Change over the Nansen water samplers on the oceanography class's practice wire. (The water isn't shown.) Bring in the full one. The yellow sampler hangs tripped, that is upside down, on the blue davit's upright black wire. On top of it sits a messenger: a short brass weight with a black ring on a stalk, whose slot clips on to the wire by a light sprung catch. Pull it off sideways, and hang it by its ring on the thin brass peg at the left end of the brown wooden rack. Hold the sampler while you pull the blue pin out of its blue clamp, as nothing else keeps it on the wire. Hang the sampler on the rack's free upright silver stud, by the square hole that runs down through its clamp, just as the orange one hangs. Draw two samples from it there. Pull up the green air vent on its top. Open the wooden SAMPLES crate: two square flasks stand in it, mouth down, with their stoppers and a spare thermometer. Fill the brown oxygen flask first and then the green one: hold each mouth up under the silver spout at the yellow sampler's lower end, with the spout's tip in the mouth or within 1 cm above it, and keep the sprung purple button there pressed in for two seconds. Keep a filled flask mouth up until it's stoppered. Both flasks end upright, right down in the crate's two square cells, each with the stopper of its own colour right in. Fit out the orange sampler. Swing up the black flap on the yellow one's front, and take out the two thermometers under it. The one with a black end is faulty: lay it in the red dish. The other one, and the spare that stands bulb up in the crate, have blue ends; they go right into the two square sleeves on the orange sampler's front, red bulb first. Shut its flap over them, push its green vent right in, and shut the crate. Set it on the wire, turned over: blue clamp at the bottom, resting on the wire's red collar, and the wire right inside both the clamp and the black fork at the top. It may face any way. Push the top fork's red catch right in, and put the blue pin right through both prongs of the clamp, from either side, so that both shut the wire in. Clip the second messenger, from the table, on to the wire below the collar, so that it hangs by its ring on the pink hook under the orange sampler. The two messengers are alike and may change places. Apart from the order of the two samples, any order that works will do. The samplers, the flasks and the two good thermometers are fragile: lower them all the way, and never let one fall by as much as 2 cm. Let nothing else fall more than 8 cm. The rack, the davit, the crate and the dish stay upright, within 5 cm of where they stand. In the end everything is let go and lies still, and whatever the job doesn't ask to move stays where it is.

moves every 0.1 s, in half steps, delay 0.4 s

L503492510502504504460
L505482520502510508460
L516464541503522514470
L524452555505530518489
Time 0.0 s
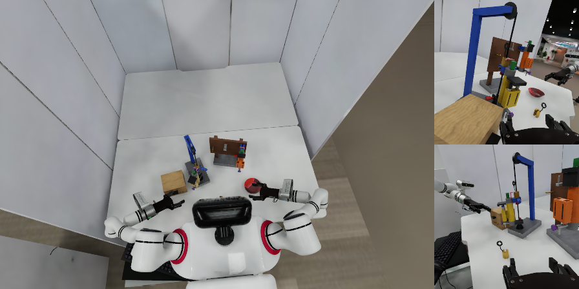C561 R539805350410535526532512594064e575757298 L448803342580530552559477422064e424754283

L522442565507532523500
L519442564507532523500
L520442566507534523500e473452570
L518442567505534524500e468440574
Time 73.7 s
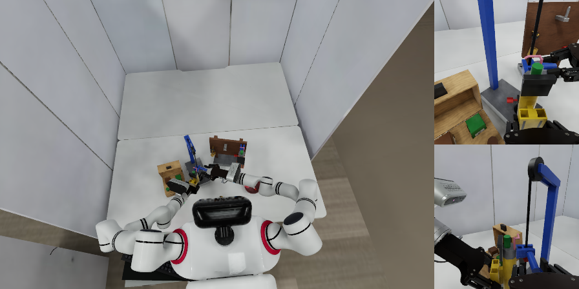C561 R477792375410525536537499593032e587739321 L463810363528566570593500463042e396735282

R501500502500500500480
R500500500500500500489
R500500500500500500489
R500500500500500500489
hold
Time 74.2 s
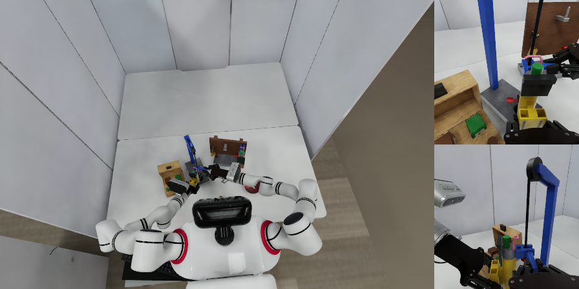C561 R477792376410525536537500593012e587739321 L463810363528566570593500463042e396735282

hold
R505500497
R510500497
R521500492
R530500489
R534500487
R536500486
R550500484500502500490
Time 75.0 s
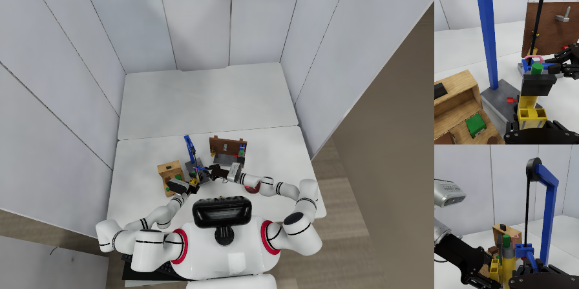C561 R479792375410525536537500593012e589739320 L463810363528566570593500463042e396735282

R565504478501504497490
R563506482
R563506484500504500490 L497500495
R568502479500506500490 L495500491
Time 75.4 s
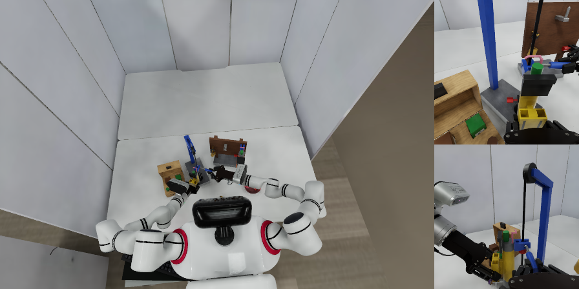C561 R488791371410525536538500593012e596737316 L463810363528566570593500463042e396735282

R573506476499506498490 L495500489
R574504478500506500490e537476470 L494498483
R574506478 L490496476
R573502481498506501490 L489496474
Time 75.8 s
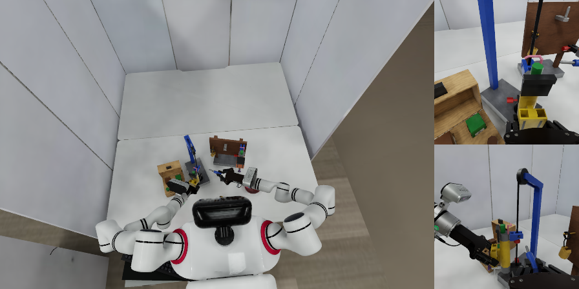C561 R499792368411525539540500591012e603734311 L463810362528566570593500463042e396735281

R574502483499506498490 L499492476
R573504476499506498490 L511488477
R571502477500506500490 L517486476
R573506476500506500490 L527484477
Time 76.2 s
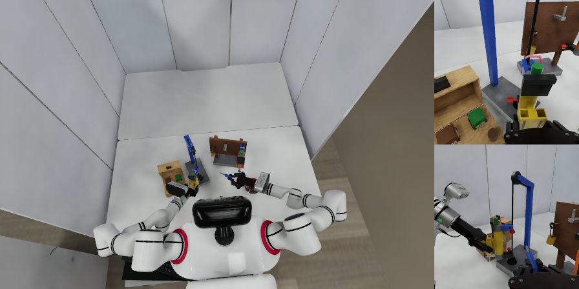C561 R513792364413525542543500590012e610730304 L462810358528566570593500463042e395734277

R573506476499504498490 L539482480
R572504475499504498490 L545480482
R571502477502506499490 L546474493
R573504476 L547470505500498500490e537536506
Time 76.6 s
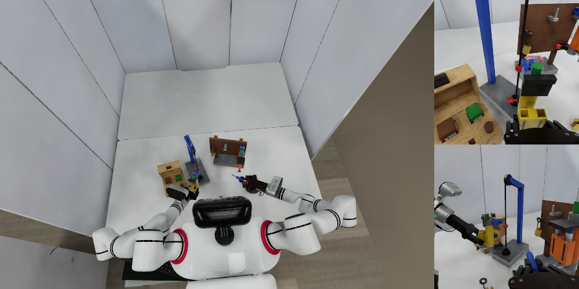C561 R528792360415525546547500588012e614726298 L464808353528566570593500463042e396735275

R571504475499504498490 L550466510502496499490e544542511
R557502480499504498490 L553462520500494496490
R545504482498504501490 L551456535501494497490
R539504485 L554450544501494497490
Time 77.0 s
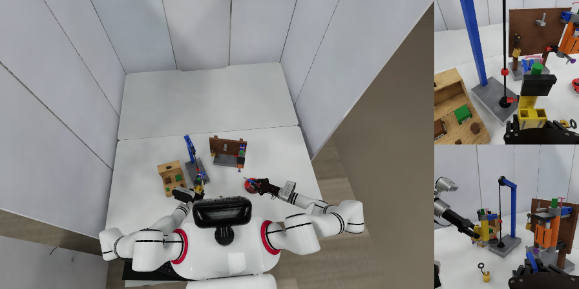C561 R544793356417525549551500586012e617724293 L474803352526566570593501464042e402741277

R523502488 L542466526
R505500493 L542466526501498497490e550520533
R500500496 L542462535500494500490e564520542
R500502496 L555454542501492497490
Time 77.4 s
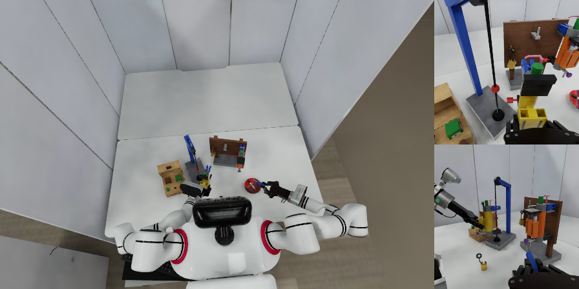C561 R553793353418526551553500585012e618723290 L481796358523566571595501468042e410747283

R500502496 L542468526
R501502497 L540478531499496498490
L541482546498490501490e563486567
L552476550498490501490e567476576
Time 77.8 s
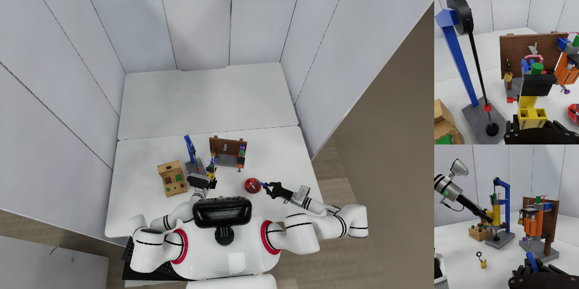C561 R554793353418525551553500585012e618723290 L489790365520566572596500473042e422750292

L541478533
L531486529500496500490
L524494530498494501490
L525494528498494501490e524466546
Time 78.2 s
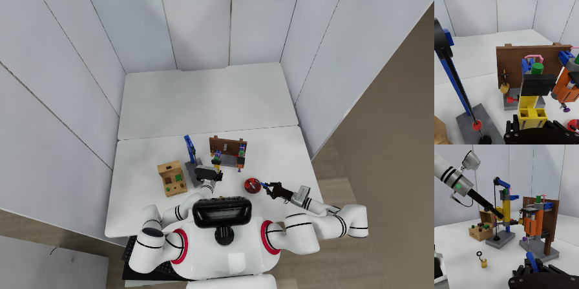C561 R554793352418525551553500585012e618723290 L496786373516568572598500479042e433750302

L522496520e512462550
L512492523502500504490
L508492521
L512494514500498500490
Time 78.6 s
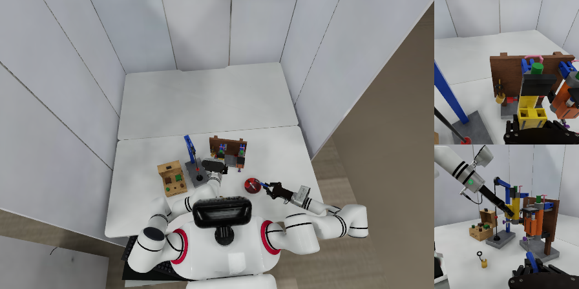C561 R554793352418525551553500585012e618723290 L502785378513569571599499484042e441745310

L509498509e500468531
L506500508e493464535
L497498517
L497498517
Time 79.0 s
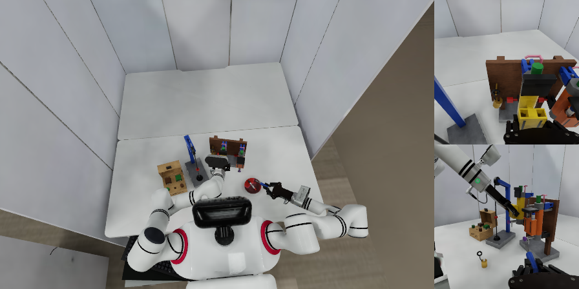C561 R554793352418525551553500585012e618723290 L503785382511569571599500485042e443741315

L501500511
L499498507e495480516
L500496504e495480516
L498494505
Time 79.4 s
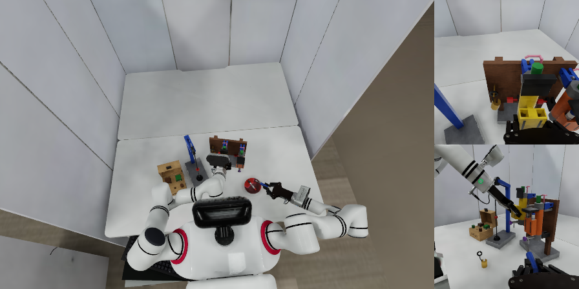C561 R554793352418525551553500585012e618723290 L504786383511570571599500485042e443737319

L498496505
L497496504
L497496504
hold
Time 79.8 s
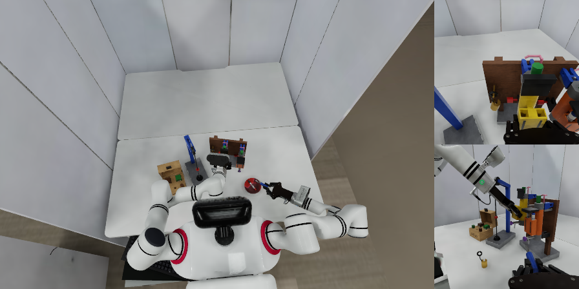C561 R554793352418525551553500585012e618723290 L504786384511570571599500485042e443735321

hold
hold
hold
hold
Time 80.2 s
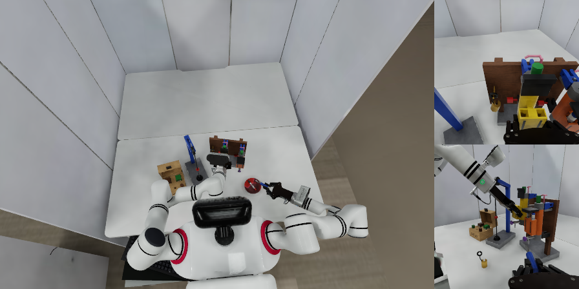C561 R554793352418525551553500585012e618723290 L504785384511569572599500485042e442735321

hold
L500504500
L500508500502500499490
L500514500
L500520500e495490507
L504522498e496486511
L501516502
L500514500502500499490
L500514500
L499512498e497490508
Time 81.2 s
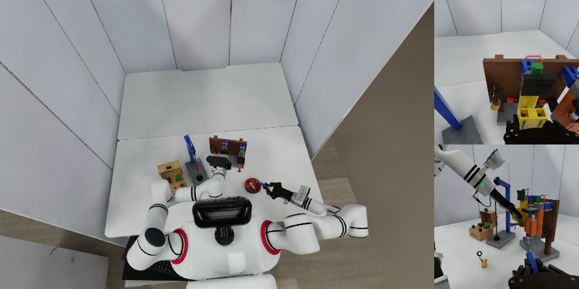C561 R554793352418525551553500585012e618723290 L504789384511569572599500485042e442735321

L501510497e499486512
L499508503501502502490
L501512502
L500510500
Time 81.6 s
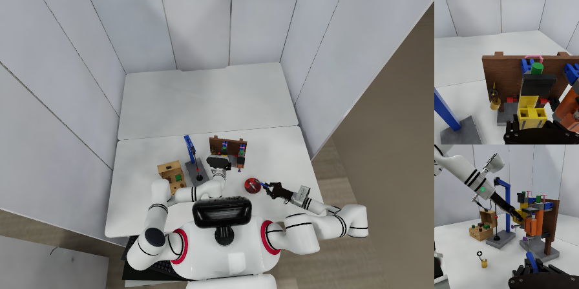C561 R554793352418525551553500585012e618723290 L504791384511568573599499485042e441734322

L499506498
L499504498e500492504
L502504499e501492506
hold
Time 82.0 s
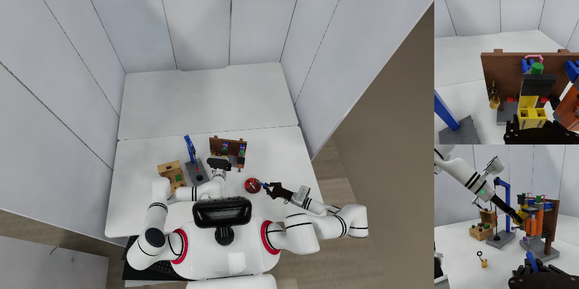C561 R554793352418525551553500585012e618723290 L504792385511568573599500485042e441732323

hold
hold
hold
L501502497502500499515
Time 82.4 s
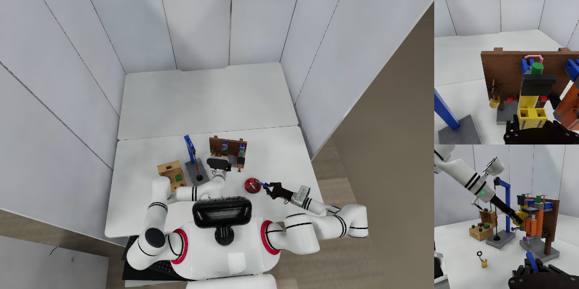C561 R554793352418525551553500585012e618723290 L504793385511568573599500485042e441732323

L499502498502500499515
L499502498500500500511
hold
hold
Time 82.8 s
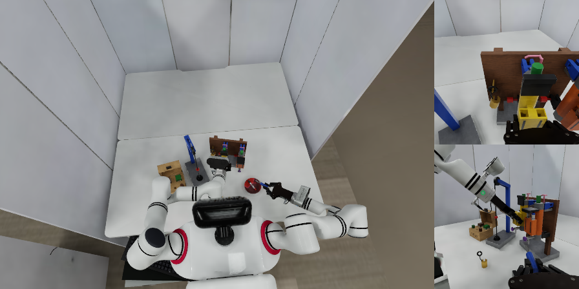C561 R554793352418525551553500585012e618723290 L504793385512567573599500485044e441732323

hold
hold
L498492492
L497486486
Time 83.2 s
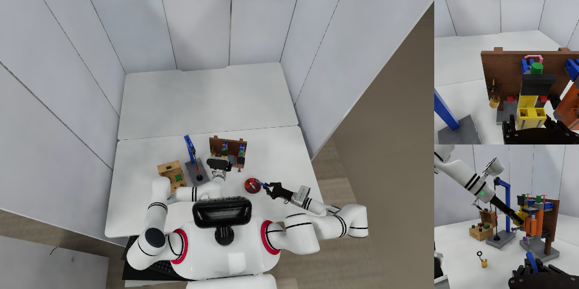C561 R554793352418525551553500585012e618723290 L504793385512567573599500485055e441732323

L494470471
L490458462
L493428477492496502473e509460527
L492402497485494505473e523436540
L497390517491496505482
L502400521495498503500
